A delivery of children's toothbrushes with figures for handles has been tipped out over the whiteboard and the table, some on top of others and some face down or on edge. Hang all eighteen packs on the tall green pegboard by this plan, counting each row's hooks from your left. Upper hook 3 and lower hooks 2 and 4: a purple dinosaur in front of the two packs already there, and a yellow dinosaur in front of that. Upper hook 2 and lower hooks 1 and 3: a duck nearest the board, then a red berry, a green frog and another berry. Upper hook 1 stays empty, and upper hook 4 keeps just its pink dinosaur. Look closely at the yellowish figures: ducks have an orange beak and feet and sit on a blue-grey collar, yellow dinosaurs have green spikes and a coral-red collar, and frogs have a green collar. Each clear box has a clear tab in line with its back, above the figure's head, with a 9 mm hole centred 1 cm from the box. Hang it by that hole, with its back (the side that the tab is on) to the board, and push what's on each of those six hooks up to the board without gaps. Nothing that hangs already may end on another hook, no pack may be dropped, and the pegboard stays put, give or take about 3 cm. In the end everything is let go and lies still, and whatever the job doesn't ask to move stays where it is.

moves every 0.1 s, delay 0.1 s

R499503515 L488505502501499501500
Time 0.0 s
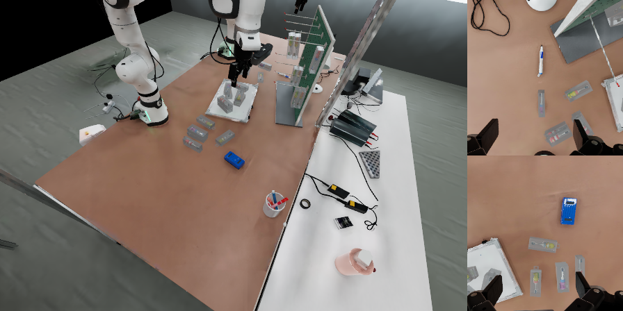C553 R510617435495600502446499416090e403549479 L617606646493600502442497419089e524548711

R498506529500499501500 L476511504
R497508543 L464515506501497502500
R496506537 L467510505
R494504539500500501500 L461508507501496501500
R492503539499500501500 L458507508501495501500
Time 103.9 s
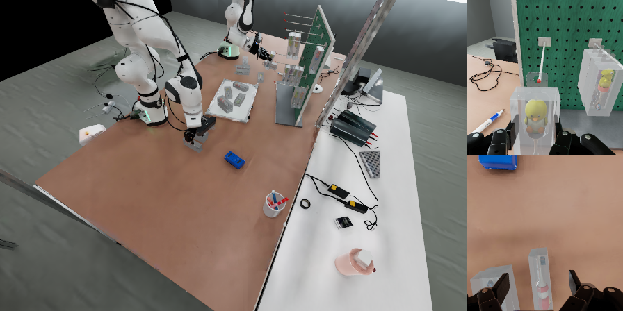C553 R459697421500600500442500418077e396549474 L580666605591538486485499401046e527553695

L505508497
L505507497
L505506497
L506505497
L506505497
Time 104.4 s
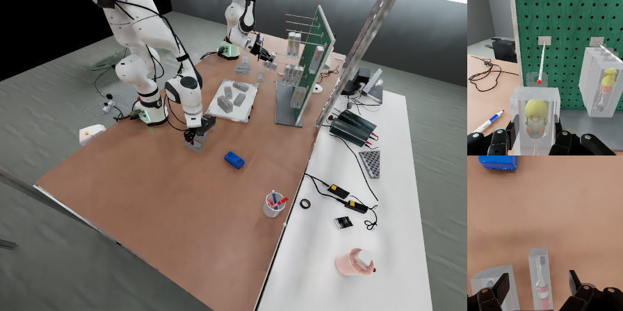C553 R459697421500600500442500418077e396549474 L582667605591538486485499401046e529553695

L505504497
L504503497
L503503497
L502503497
L501503498
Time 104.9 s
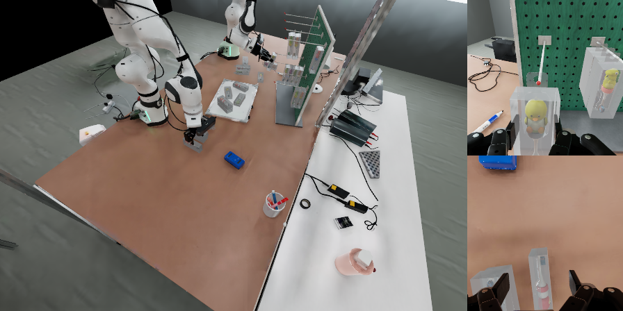C553 R459697421500600500442500418077e396549474 L583667604591539486486499401046e530554694

L501503499
L500503500
hold
hold
hold
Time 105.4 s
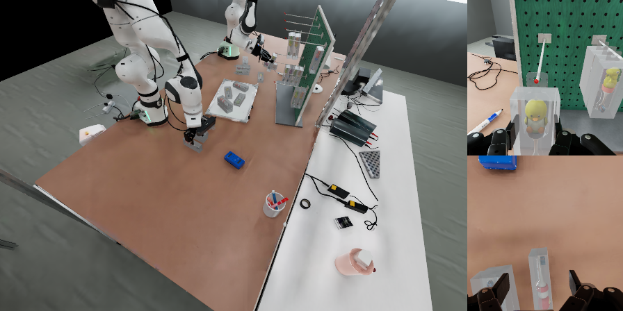C553 R459697421500600500442500418077e396549474 L584669604591539487486499401046e532555693

L499498500
L499498500
L499498500
L499498500
L499498500
L499498500
L499498501
L500498501
L500498501
L500498501
L500498501
L501498501
L501499502
L501499502
L501499502
R501515502500496500474 L513499500499501496490
R503529503500491500474 L525498498499502492490
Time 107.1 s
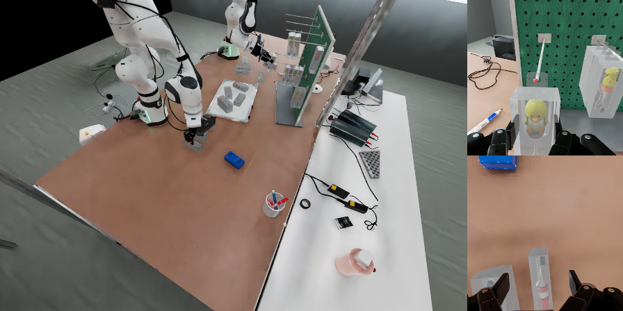C553 R459697421500600500443500418076e396549474 L584668603591539487486498401046e533555693

R503530502500492500475 L523501499499501493490
R502541499499495501492 L531505498498501489490
R502546496498498501500 L533507495498501485490
R502542495497499501500 L529507494498500486490
R502537495497499502500 L520507496499499491490
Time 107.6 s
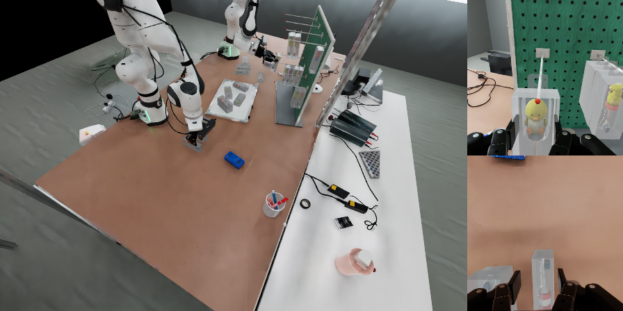C553 R459705423501600502448503414050e402550472 L593667603595526482482498402046e537557692

R502530495 L511507497499498496490
R504521495 L506506497500498499526
R506515493 L503506498500499500526
R506511493 L502506498500499500526
R506510493 L501507498500499500520
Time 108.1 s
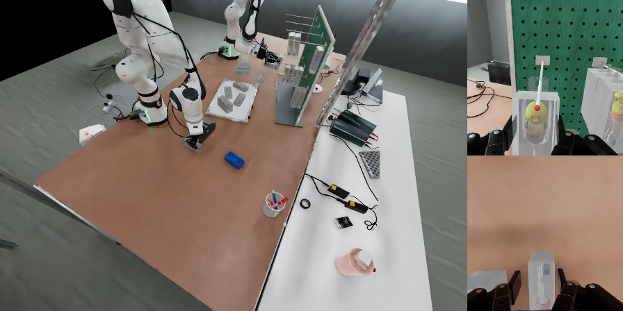C553 R458711423500600502449501414050e409553469 L597667602596520483483497401058e541561689

R505510494 L500508497501500501507
R504511494 L499509497
R503510494 L499508498
R502509495 L500505499
R500506496 L500503499
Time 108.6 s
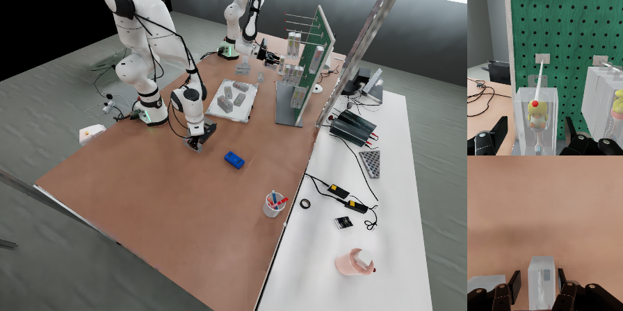C553 R459713423500600500449500414050e411554469 L597668602596520483484498401071e542561688

R500502497
hold
R500496500 L500498500
R500496501 L493498501
R499496502 L487498502
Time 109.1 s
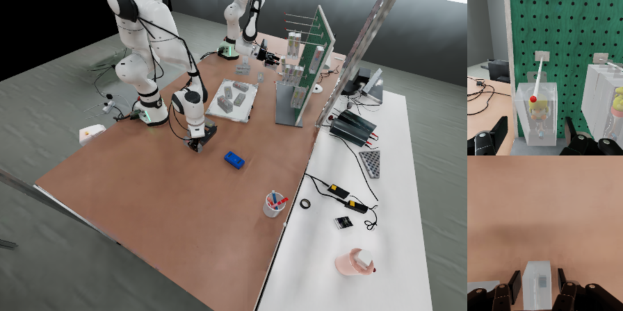C553 R460714421499600500449499414050e414555467 L597669602596521483484497401071e543562687

R499496502 L483498503
R499496502 L482498505e499499501
R499496502 L482500508e500499502
R499496502 L484502511
R499497503 L486504513501497502500
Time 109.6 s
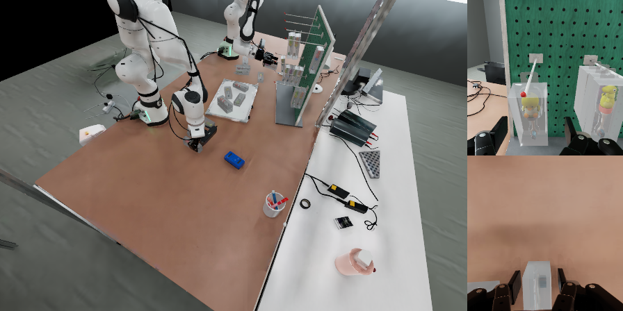C553 R460714421499600500449499414050e414555468 L592668599596519481481497402071e542562687

R499497503 L488504515501497502500
R498498503 L489503515501497502500
R497499503 L491502515500497502500
R496500504 L493502514500497501500
R497501503 L495502514500497501500
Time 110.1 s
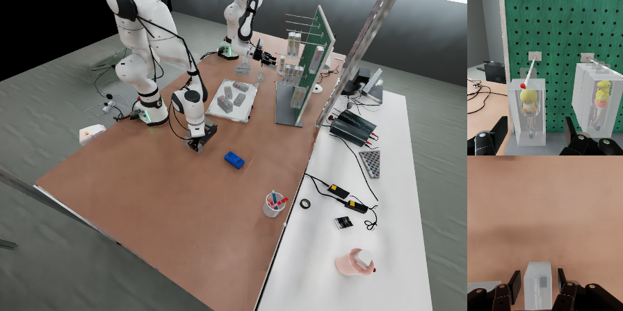C553 R460713421500600499449500414050e413555468 L589668599596520481481498402071e542562686

R498500502 L496502514500496501500
R500500501501500500460 L496502514500497502500
R500500500500500500460 L496503513500497502500
R501500500500500500460 L496501511
R501500499500500500469 L498499508
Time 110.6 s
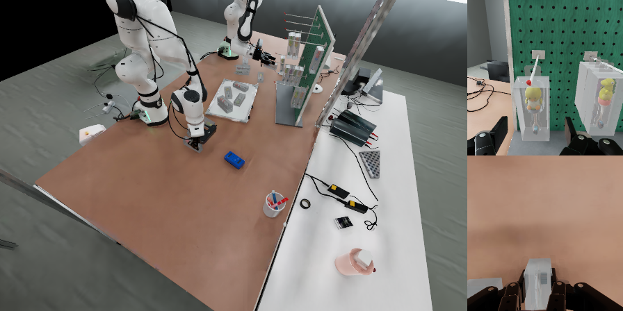C553 R459713422500600500449500414029e413554468 L588669601596520482482498402071e542562686

R500501500500500500474 L500498505
R500501500500500500474 L501497503
R500501500500500500474 L502496501
L501496500
L500496500
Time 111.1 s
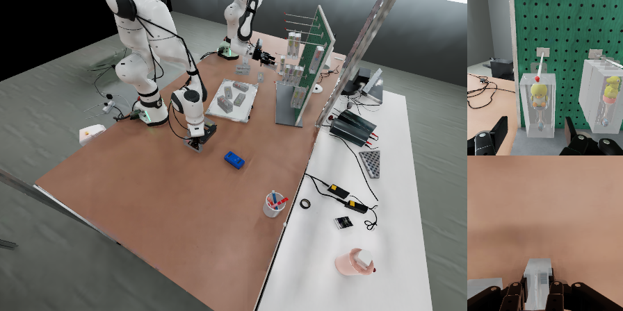C553 R459713422500600500449500414027e413554468 L588670603596521484484498401071e543562687

L500496500
L500496500
L500497500
L500498500
hold
hold
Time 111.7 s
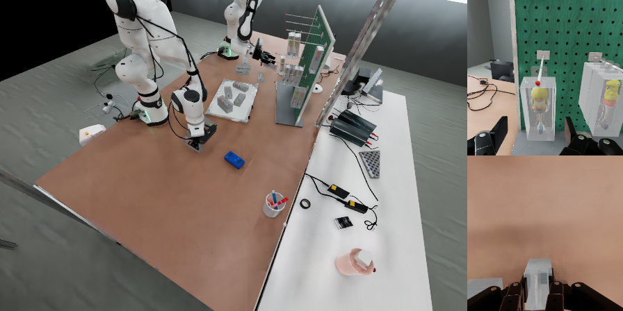C553 R459713422500600500449500414027e413554468 L588668603597520484484498401071e542562687

L499501499
hold
hold
hold
hold
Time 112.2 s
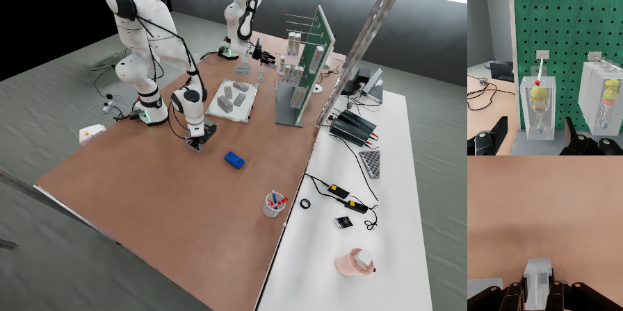C553 R459713422500600500449500414027e412554468 L588669603596521483483498401071e541561687

R500490499 L487496493500501500506
R500480499 L474492486501502500506
R500471499 L465488481501503500506
R502459504504504500490 L462482474501504499500
R505451511507508499490 L464477470502504498500
R508448515509511499490 L468475468502503497500
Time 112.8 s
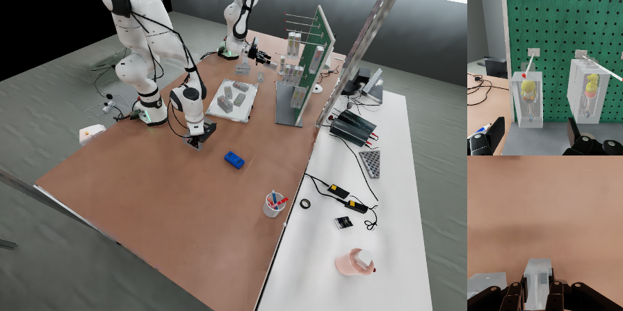C553 R459708423500600503449502414027e407552470 L578667599595522479480497402077e538561686

R513451521511512500490 L470474467503503498500
R516456527512513501490 L470474468503502499500
R518462530512514502490 L471475469503502499500
R522468534512514504490 L470473470503502500500
R524472538512513506490 L470473471504502501500
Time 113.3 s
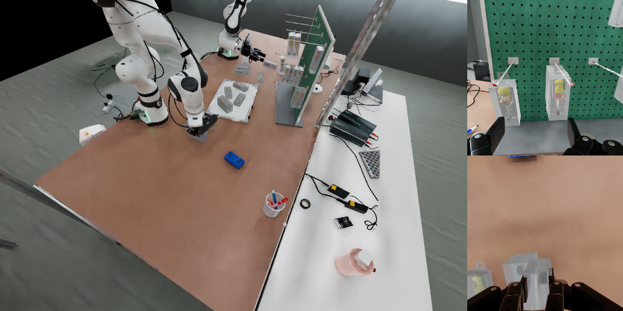C553 R462693432501598518438515423027e395548475 L564658588594522474474498404077e534560684

R526474539512513507490 L470473472504501502500
R527476539511513507490 L470471473504501503500
R528477539511513508490 L469471474505501505500
R527478539511512508490 L470471474505501506500
R527480539511512509490 L470471474505501507500
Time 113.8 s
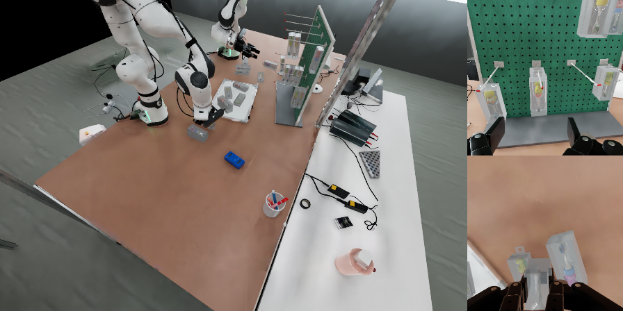C553 R470685447498594534427522435027e394548477 L551649580592527471470499405077e530558684

R528482539511513510490 L470472474505500508500
R528484538511513511490 L470473475505500509500
R529487537510513511490 L473474474505500509500
R530490537510513512490 L476475473505501509500
R530493536510512512490 L479478472505501509500e500505490
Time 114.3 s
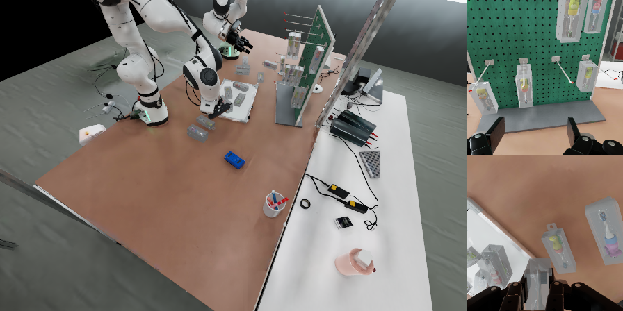C553 R478678464497587549418525449027e396548478 L536639572588536470468500405077e527557684

R531494537511513512490 L489486479504500507500
R531495537511513512490 L499493485504499505500
R531495536510513512490 L506499491503498503500
R531495536510512512490 L510503494503498502500
R531494537511513512490 L511504495503498502500
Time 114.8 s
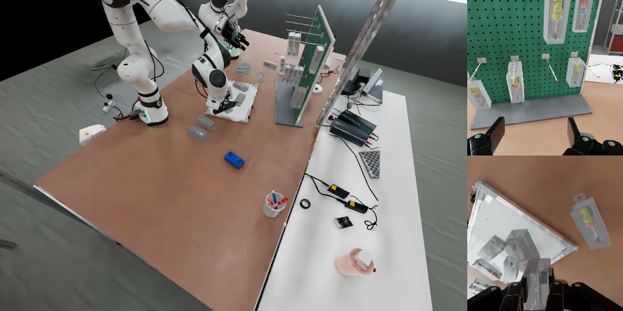C553 R487674479498579562409524466027e401549478 L530634567585541468466499406077e525557684

R531495536511512512490 L510503495503498502500
R531495537511512511490 L508503495503498502500
R531496537511512511490 L504503495502499502500
R530497537511512511490 L500504496
R530497538511512511490 L498505497
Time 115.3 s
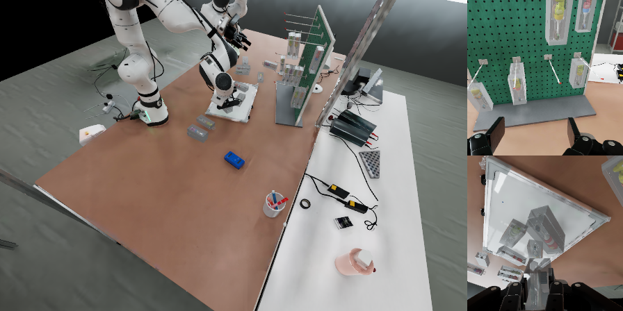C553 R496670494502568573404521483027e407550479 L533633566586542471467501406077e526558683

R531497538512512511490 L498505499
R531497537512512511490 L500503500
R531497538512511511490
R532498539513511510490 L501498501
R531498538512510510490 L501496501
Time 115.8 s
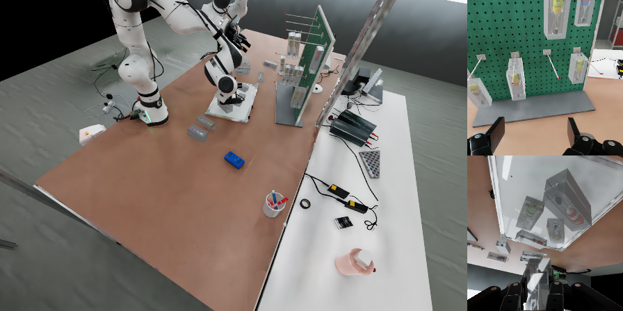C553 R506667508510555583401517500027e411552480 L532635566585545471467501406077e527559682

R531499539513510510490 L500496500
R531499540513510510490 L500497500
R531499539514509510490 L500497500
R532500540514509510490
R533500541514508509490
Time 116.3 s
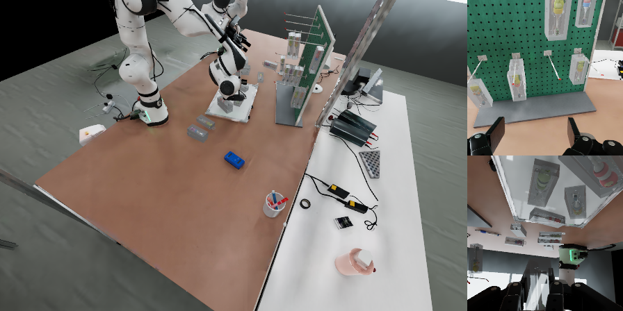C553 R515663523519541589402511516027e417554481 L532635566585544472468501405077e527559682

R533500541515508509490
R533500542515507509490
R532500543515506510490
R533500543516505510490
R525502532512503508490
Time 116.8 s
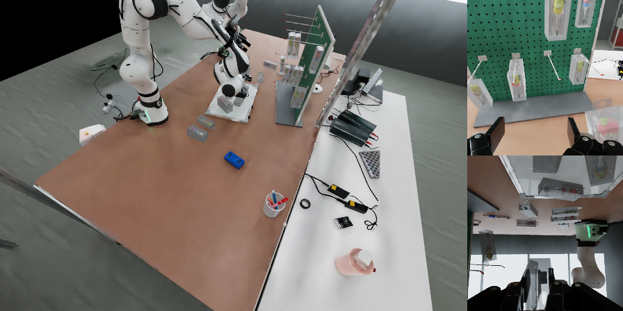C553 R526660538528525593404502528027e424557482 L532635566585544471468501405077e527559682

R525503532512502508490
R527502534513502509490
R529500537514502509490
R524503533511501508490
R521504530510500508490
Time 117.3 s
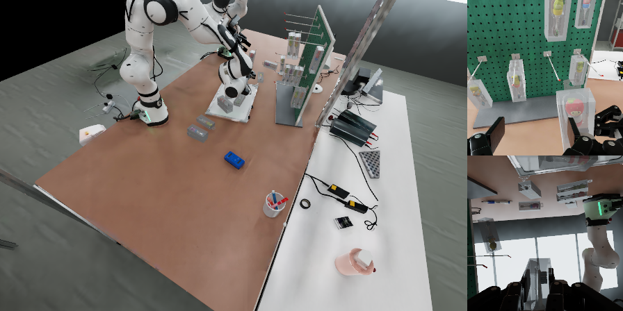C553 R534657549532512594406494533027e430561484 L533635566585544471468501405077e527559682

R519504527509500508490
R518503524509499508490
R516504522508499508490
R514505520507498507490
R512506518506498507490
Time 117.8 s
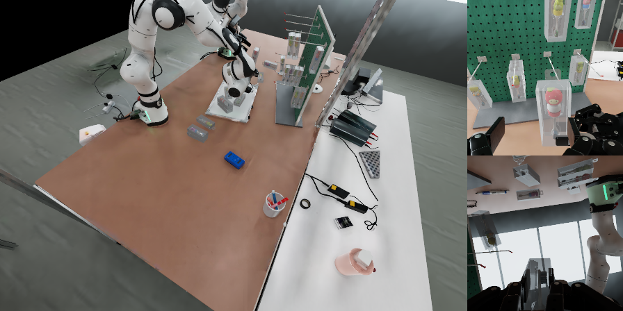C553 R539655556534504594407489534027e435565485 L533634566585544471467501405077e527559682

R510506517505498507490
R510506516505499507490
R509506516505499507490
R509507516505498507490
R507508513504498506490
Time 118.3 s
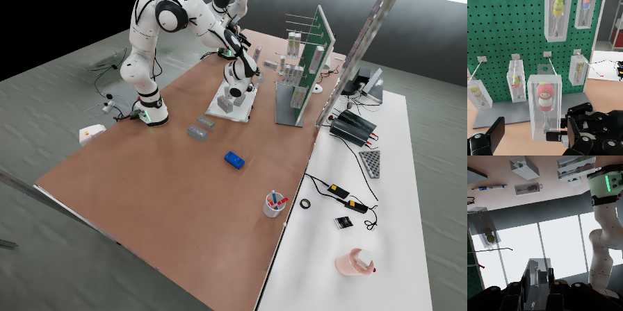C553 R542654560535500594407485534027e437567485 L533634566585544471467501405077e527559682

R506509511503498506490
R505509509503498505490
R504509508502498505490
R504508508502497505490
R504509508502498505490
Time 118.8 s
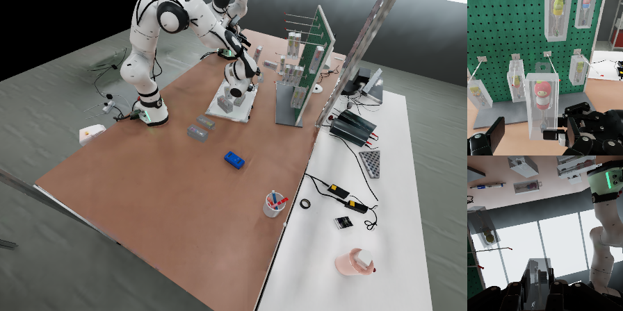C553 R542654561535499594407484534027e438568486 L533635566585544471467501405077e527559682

R503508507501498505490
R502507505501498503490
R501505502
hold
R499500498
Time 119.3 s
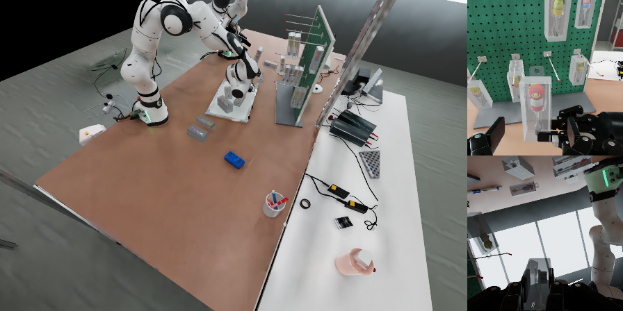C553 R544657563533498594408479532027e441570486 L533635566585544471467501405077e527559682

R498498498
R497498499
R497498500
R496499500
R496499500
R497498500
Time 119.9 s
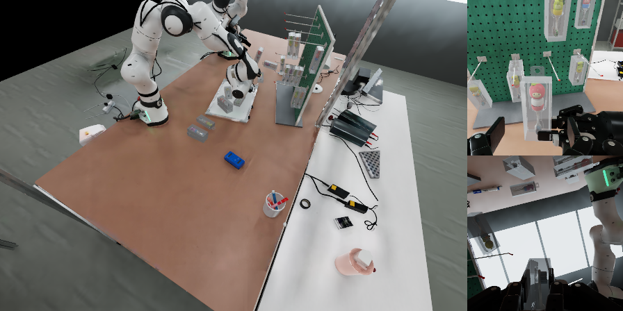C553 R544657563533498594408479532027e441570486 L533635566585544471467501406077e527559682

R497498500
R498498499
R498498499
R498498499
hold
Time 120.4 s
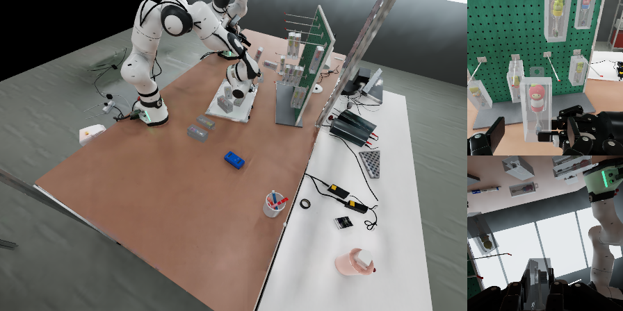C553 R544657563533498595407480532027e441570486 L533634566585544471467501406077e527559682

hold
R498501499
R498502499
R498502499
R499501499
hold
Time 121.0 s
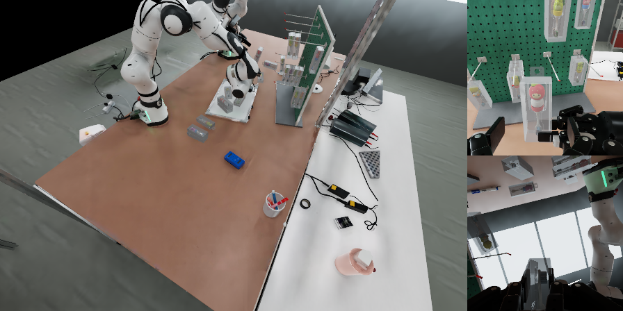C553 R543656563532498595407479531027e441570486 L533634566585544471467501406077e527559682

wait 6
L508505499
L516509497
L524513496
L528515494
L520512495
L516512494
